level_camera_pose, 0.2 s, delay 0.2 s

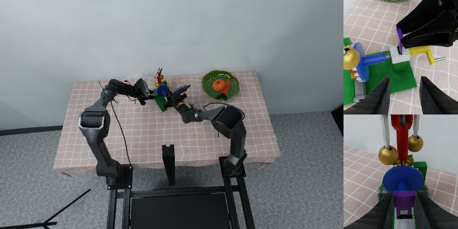R -33 874 585, -48 34 81, 86 0 51, 23. L -127 848 564, 74 64 22, 29 0 -96, 29. Camera 1011, -2 89 46, 100 2 0
R492719396452534581586500551023 L468712391574564522529500404029

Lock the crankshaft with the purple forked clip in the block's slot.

R492719396452534581586500551018 L468712391574564522529500404030
